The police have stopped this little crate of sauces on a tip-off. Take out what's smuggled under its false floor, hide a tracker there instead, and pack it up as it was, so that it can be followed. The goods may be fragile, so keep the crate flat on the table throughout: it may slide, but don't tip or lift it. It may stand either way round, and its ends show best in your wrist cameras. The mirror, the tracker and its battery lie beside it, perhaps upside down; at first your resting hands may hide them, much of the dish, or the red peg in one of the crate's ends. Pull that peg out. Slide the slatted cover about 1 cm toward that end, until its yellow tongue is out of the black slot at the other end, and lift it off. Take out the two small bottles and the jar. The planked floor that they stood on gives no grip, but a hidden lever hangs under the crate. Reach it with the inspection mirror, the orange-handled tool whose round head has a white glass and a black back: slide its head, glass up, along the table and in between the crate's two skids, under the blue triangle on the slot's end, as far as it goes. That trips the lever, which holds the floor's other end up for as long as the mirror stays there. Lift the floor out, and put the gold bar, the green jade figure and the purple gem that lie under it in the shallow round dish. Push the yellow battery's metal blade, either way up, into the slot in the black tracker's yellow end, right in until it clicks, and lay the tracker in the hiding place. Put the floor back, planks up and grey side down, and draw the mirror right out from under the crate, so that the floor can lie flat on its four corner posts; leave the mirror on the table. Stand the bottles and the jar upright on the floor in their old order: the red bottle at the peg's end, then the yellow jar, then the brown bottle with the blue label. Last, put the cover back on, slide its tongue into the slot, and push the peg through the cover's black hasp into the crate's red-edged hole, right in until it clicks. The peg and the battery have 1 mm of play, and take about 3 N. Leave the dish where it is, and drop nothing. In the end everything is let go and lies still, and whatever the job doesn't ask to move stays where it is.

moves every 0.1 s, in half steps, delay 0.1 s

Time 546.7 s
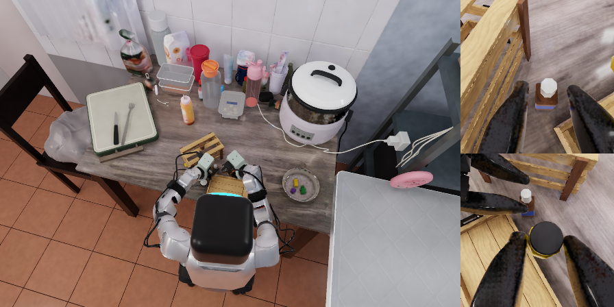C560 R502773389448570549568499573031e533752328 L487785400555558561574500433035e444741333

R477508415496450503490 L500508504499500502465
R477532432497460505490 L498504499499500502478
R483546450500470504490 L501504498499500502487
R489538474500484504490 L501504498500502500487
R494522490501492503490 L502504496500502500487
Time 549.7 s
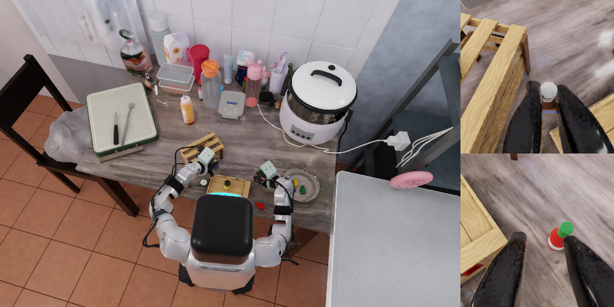C560 R534780387451560563578500562032e549758315 L487774400555558560574500432013e441736334

R521504507502508501500
R520506506501508503500
R519502508501506503500
R519504508502506501500
R515502506502506501500
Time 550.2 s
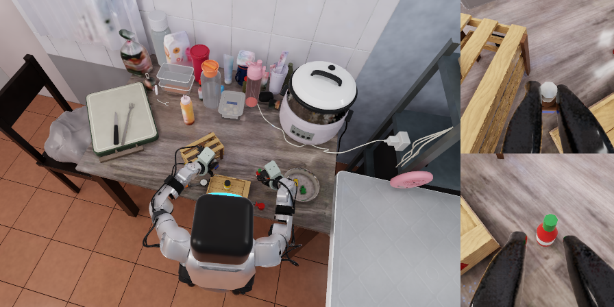C560 R538781388453559566582501558032e549757315 L487774400555558560574500432013e441736334

R509498505
R504498502
hold
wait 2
R491510513 L502486474500508500490
R482522525 L507472447500518500490
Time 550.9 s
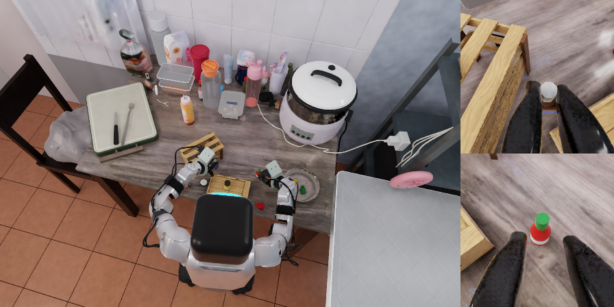C560 R539781389455559567583500556032e549757316 L487773400555558560573500432014e440736334

R474530532 L512464430500524500490
R479526523 L522482419498526499490
R487518516 L521498416498528499490
R492512511 L520508420498526499490
R493506510499498497468 L516526440501520498490
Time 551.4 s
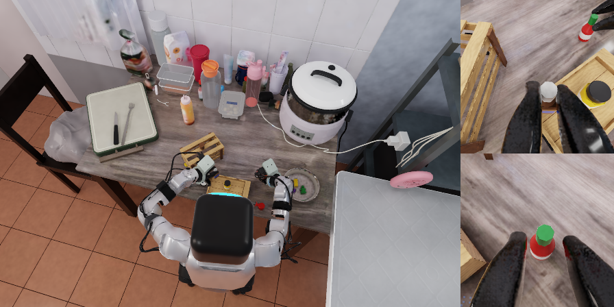C560 R536786393455558567583501555032e546756319 L488769387563559551563501422014e432734329

R495504506501498498468 L513546457501516498490
R496502503501498498482 L508542480501508498490
R497500501501498498486 L505528491
R497500501499498497486 L499516497
R497500501499498497486 L499512497
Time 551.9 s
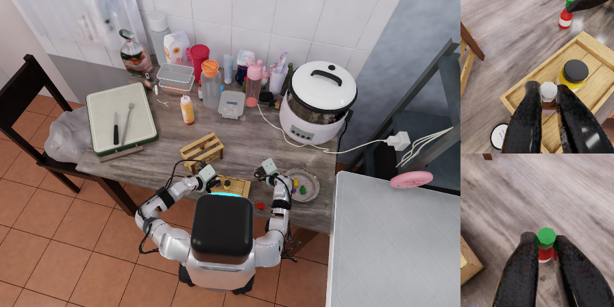C560 R535786395454558567583501555014e546755320 L491775379568558545555501417014e430737326

R497476501 L499508497500500500517
R498452499 L499508497500500500517
R498430499 L499508497497500501513
R502424501 L500508496
R500448500 L491492491
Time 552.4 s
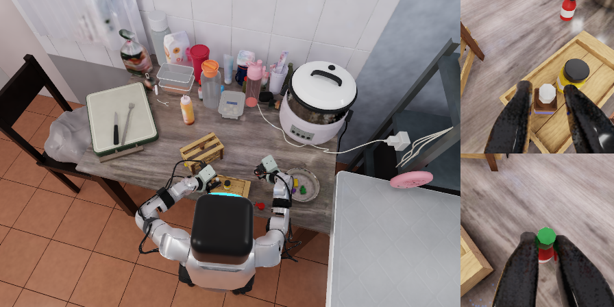C560 R535780395454559567583502556014e546755321 L491775379568557546555501416029e430737325

R503476499 L482474486
R503492499 L480458483
R504494502 L482454484
R504494502 L478470511505486496500
R504494502 L473484542508470493500
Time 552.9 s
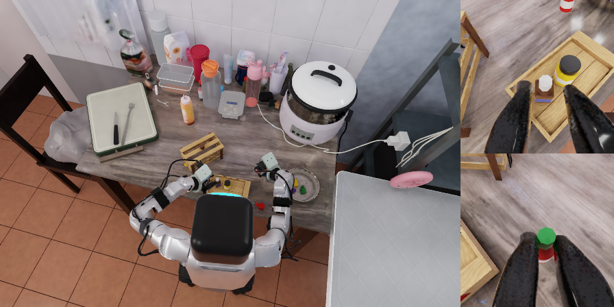C560 R534775394454559566583502556014e547753322 L486770376567558545555501417029e427734324

R502496501 L471494564509460491500
L466494573509456491500
L464496574509456491500
L462496573509456491500e524530506
L460496572511456492509e528530508
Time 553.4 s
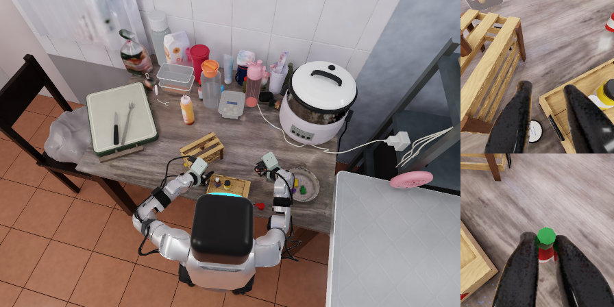C560 R535774395454559567583501556014e547753322 L481769389555552566576502435029e429737324

L457494572512454495509
L465496549507468499505
L474494545508474497500
L475492543508474497500
L477494544507474495500
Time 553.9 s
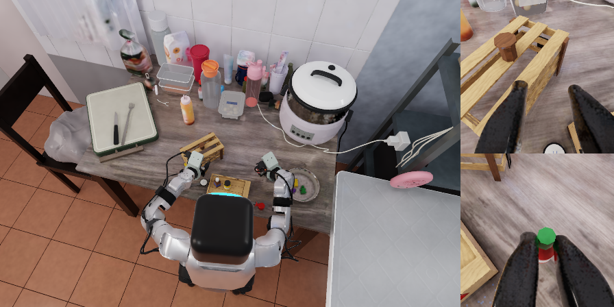C560 R535774395454559567583501556014e547753322 L475770401538546580590501457037e434742326

L481494531505482498500
L484494526505484498500
L488494523505486498500
L490494524505486498500
L488492523504488500500
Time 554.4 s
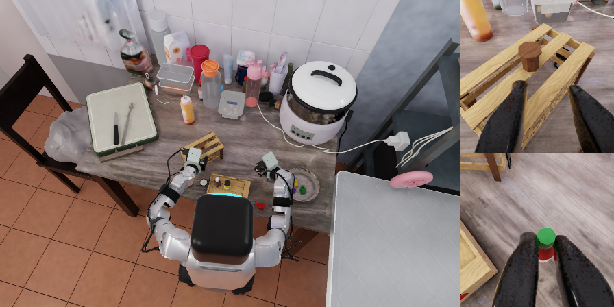C560 R535774395454559567583501556014e547753322 L472770407527543586595500470037e438743328

L492492520504490500500
L492494520505490498500
L492494519505490498500
L494492515504492500500
L497492510
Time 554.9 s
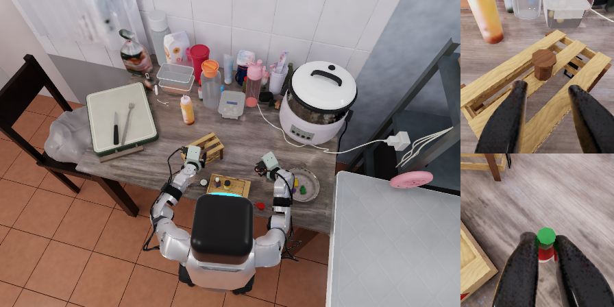C560 R535774395454559567583501556014e547753322 L469770410521541589597500477037e440743329

L502492505
L503494504
L503492504
L503492504
L501494503
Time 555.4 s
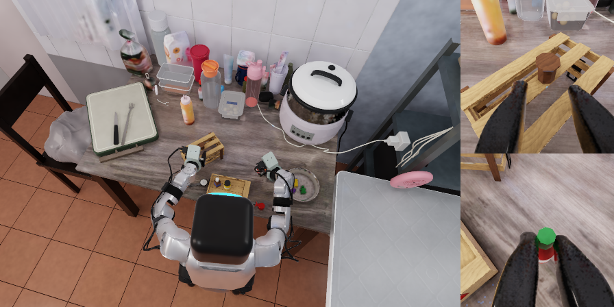C560 R535774395454559567583501556014e547753322 L469769411519541589598500479037e441743330

hold
hold
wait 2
R479490480500492500490 L505508516
R457478462500484500490 L507518533
R445474451500480500490 L508526540
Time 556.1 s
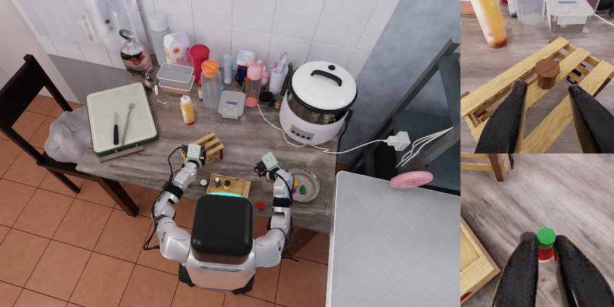C560 R534774394453558566582501557014e547753322 L469768412519540590598500479037e442743331

R440480446500480500490 L500528530
R439488443498478499490 L497522519
R439490445498478499490 L498516512
R439502445498478499490 L502512505497500501462
R438516442498478499490 L502508501497502501462
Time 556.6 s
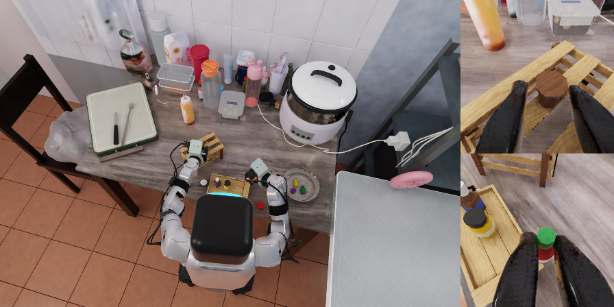C560 R520768382443558558571500571014e548757317 L471772419519540590598500480031e450740336

R437522444497478501490 L503506499499502502476
R452534459499484502490 L503506499499502502476
R467546472499488502490 L501506498499500502476
R484540487 L504506497
R493526496 L504504497
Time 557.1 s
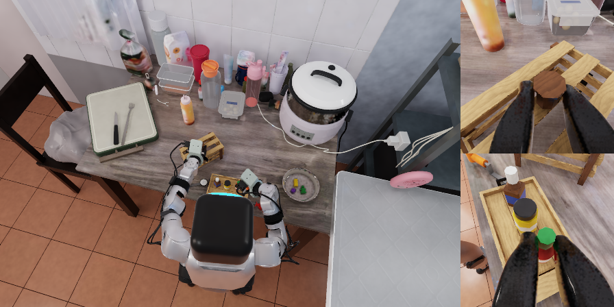C560 R510774372436559549561500579014e546761311 L471772420519540590598500479024e450740336

R496516498 L502476496
R497512496 L502446496
R497510496 L503448499
R497510496497502501516 L506434501
R499510497497502501516 L505420503
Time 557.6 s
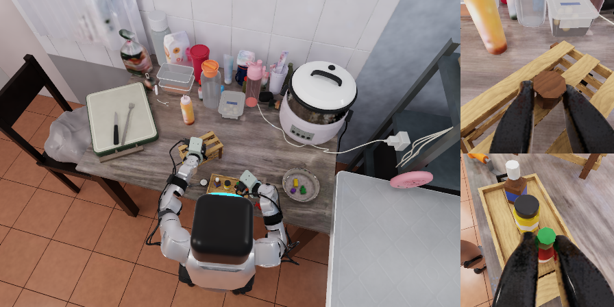C560 R510776373435558549560499580014e545762310 L470768419518542589598502479024e448739336

R499510497496502503513 L500402504505500496490
R501508498 L504424502503502495490
R501506498 L504454502
L501478503
R507484495 L499482506505498496490
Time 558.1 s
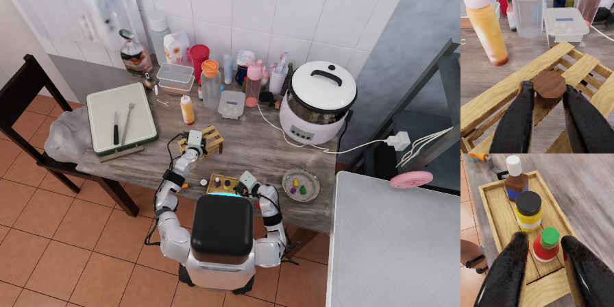C560 R509777372435559549560500580029e545762310 L471756418519543588598502478024e445734337

R515468488 L499480506505498496490
R520456483 L499482506505498496490
R521452482 L500482504505500496490
R534484475500504500500 L498486504
R544516464500508500500 L499490502
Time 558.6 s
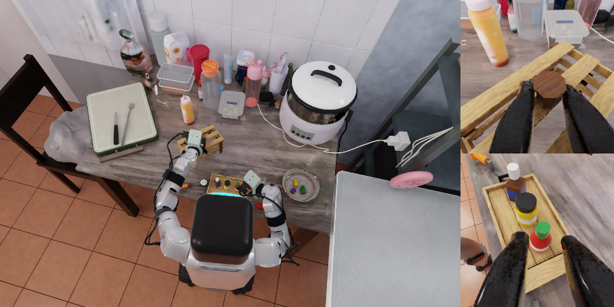C560 R514771370437559550562499579029e548761309 L471754419519542589598501479024e445734337

R546530463502508501500 L499492502
R549528467506508501513 L501494503
R553530469506510501513
R550528470506510501507
R550528470506510501500 L498504499
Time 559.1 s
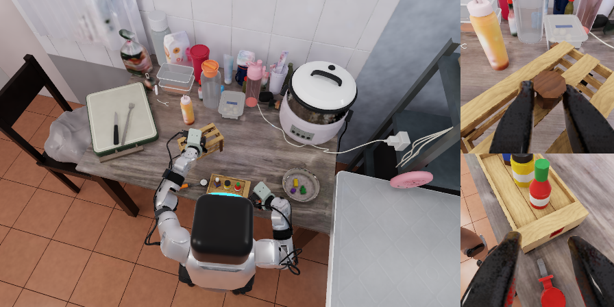C560 R525780361441559554568501573041e550764295 L471753419519541589598500479024e445733338

R550532470504510502500 L498504499
R547532471503510504500
R530518482503506504500
R524514484504504502500
R522516484502504501500
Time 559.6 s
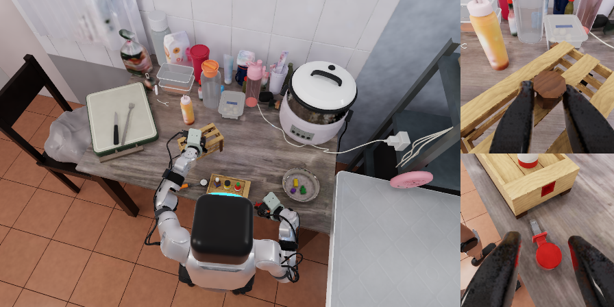C560 R534786355444558559573500569041e550764285 L471753419519541589598500479024e445733338

R524518481
R519514485501504503500
R515512485
R511510488498504504500
R511510488
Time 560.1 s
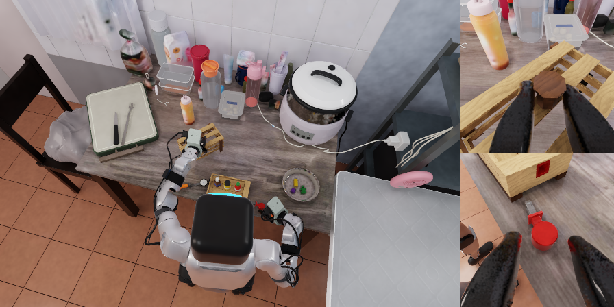C560 R538789352446558561574499567041e550763281 L471753419519541589598500479024e445733338

R511510488
R511512488501504503500
R509508491
R505504494
R503502495
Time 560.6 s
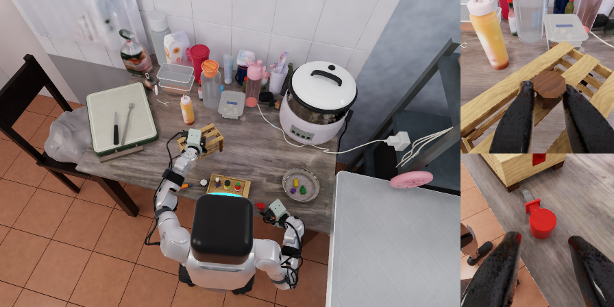C560 R540791351447557563576499565041e549763280 L471753419519541589598500479024e445733338

R501500494
R500500496
R500500496
R498500495
R500502496
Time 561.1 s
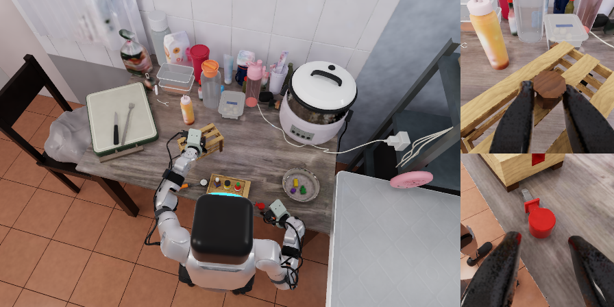C560 R541791351447557563576499565041e549763279 L471753419519541589598500479024e445733338

hold
hold
hold
R486514518
R471530534
R470532532 L518490478500510500490
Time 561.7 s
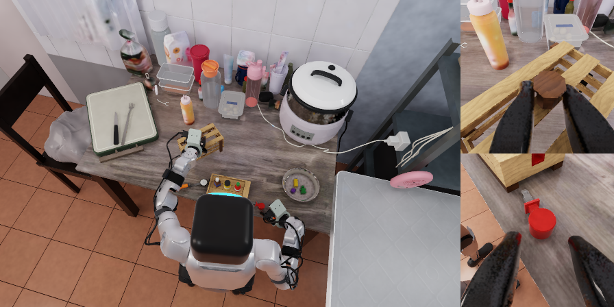C560 R539792352447556563577500564041e549763280 L471753419519541589598500479024e444734337

R477528517 L536480453502522501490
R486518509 L548474444503528499490
R490510506 L558466442504532497490
R494506503 L558464440502534496490
R496502503 L551468441501532498490
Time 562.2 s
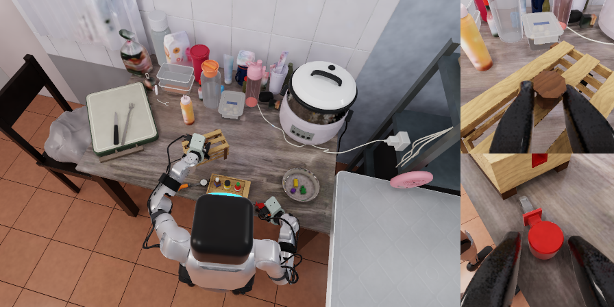C560 R536796355447556563577501564041e547765284 L478750410533541585593501463024e439734334

R496502503498498499460 L552470439499532497490
R496502503498498499460 L554470436499532497490
R496504503498498499473 L550472440501530498490
R497504501500498500473 L550476438502530496490
R498504499500498500473 L551480437502532496490
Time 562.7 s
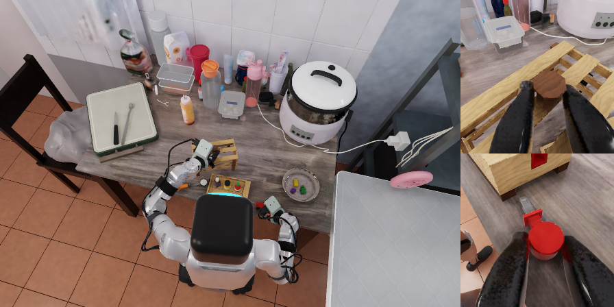C560 R536796356446556563576501565028e547765284 L489744397552540575582501443024e435733332

R498504499 L547482441499530497490
R498504499 L547494441499530497490
R499504497 L549508437499530497490
R499504497 L545512440501528498490
R507490508498494499490 L541526447501526498490
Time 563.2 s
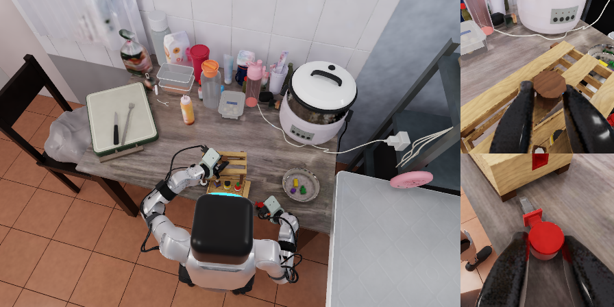C560 R536796356446556563576500565028e548765285 L499744384568540561567500426024e434734331

R514482516498490499490 L536536458501522498490
R520474522500488500490 L532540465501518498490
R516474522502490501490 L526530473504514497490
R516476524504488502490 L517528484504510497490
R516480524504488502490 L510526494
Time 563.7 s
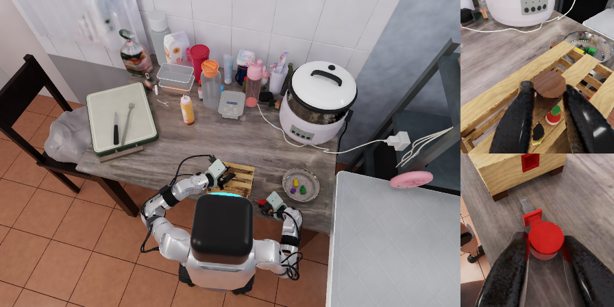C560 R538794359443559557571501570028e551764289 L505751376576540551556500417024e434738329

R516484524505488503490 L505522498
R512486520505490503490 L501520503
R510486519505490503490 L502516501
R509484518505492503490 L502516501
R510484519505492503490 L502516501
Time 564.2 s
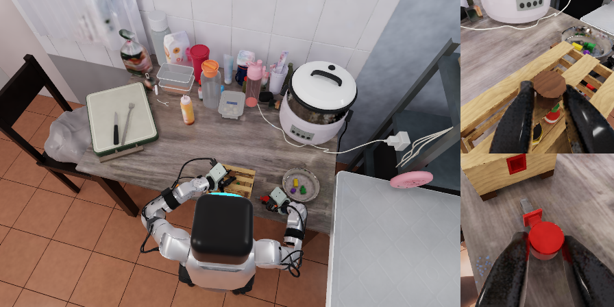C560 R541793363438559552565502576028e554761296 L506756374577540549554500416024e434740327

R510484519506492501490 L502516501
R508484515506494501490 L502510501
R503484511506496501490 L502504501
R503484508506498501490
R502482510506500501490
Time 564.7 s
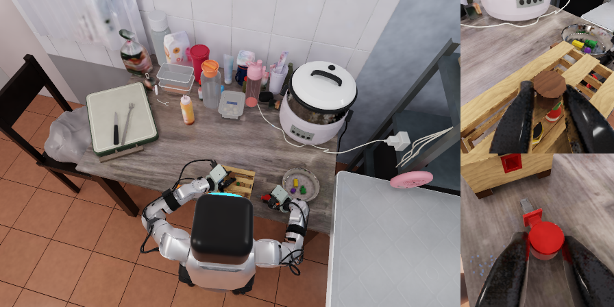C560 R542793364436559549562502578028e555760299 L506759374577540550554501416024e434741326

R502482510506500501490
R502482510506500501490
R502484510506500501490
R501488507
R503494504
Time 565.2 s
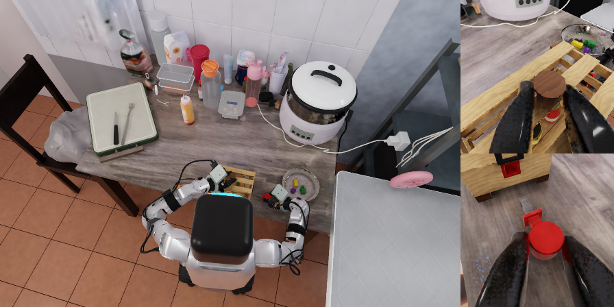C560 R543792365436558550562501578028e556760299 L506759374578539549554500416024e435742326

R502496501
hold
hold
hold
hold
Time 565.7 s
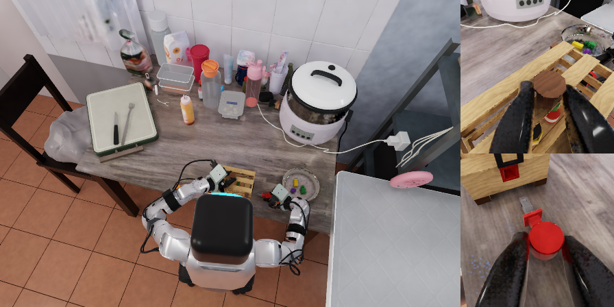C560 R543791365436557551562500578028e556760299 L506759374578539550554500416024e435742326

L502514501
L502528501
L503540499
L501542498
L501532498
L501524498
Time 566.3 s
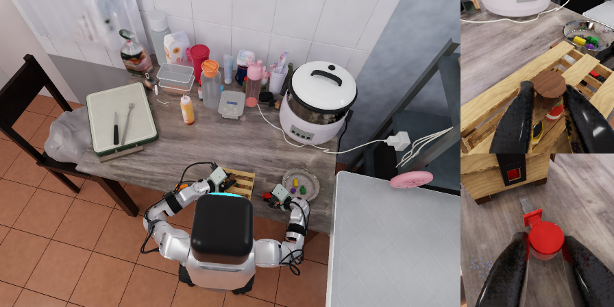C560 R543791365436557551562500578028e556760299 L507765375578539550554499416024e435744325

L504514497
L502508496
L491506500
L481504501
R490500502 L473504504
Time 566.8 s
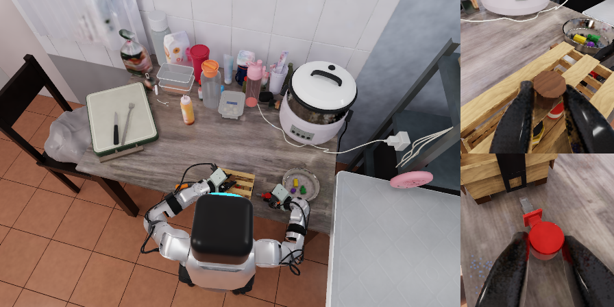C560 R543791365436557551562500578028e556760299 L506766375578538549553500415024e435745324

R482498504 L473504504
R478498504 L478504504
R481502501 L486504501
R484502501500500500490 L490506502
R483504502 L493508501
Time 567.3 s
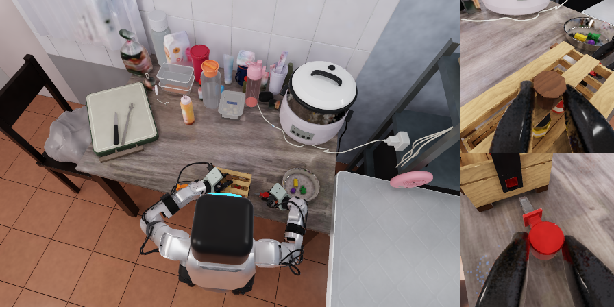C560 R540790366436557551563500578028e555760299 L503766375579537549553500415024e433744323

R480502503498502499490 L495508502
R480502503 L496510500
R484502501 L496510500
R491506500 L496510500
R494506499 L496510500
